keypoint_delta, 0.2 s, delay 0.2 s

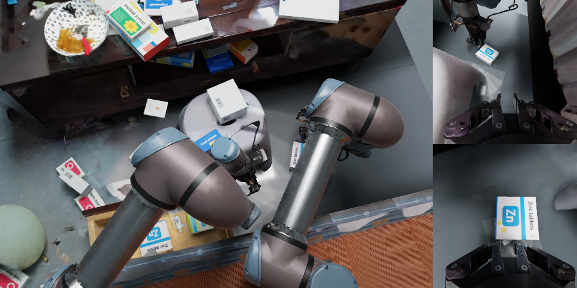R 387 1670 560, -3 98 -17, -98 1 19, 33. L 132 1466 348, 36 93 -10, 30 -22 -93, 32. Camera 1695, 0 95 32, 100 0 0

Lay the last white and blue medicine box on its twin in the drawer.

R502499497493500497503500498 L503507500498500504501498496
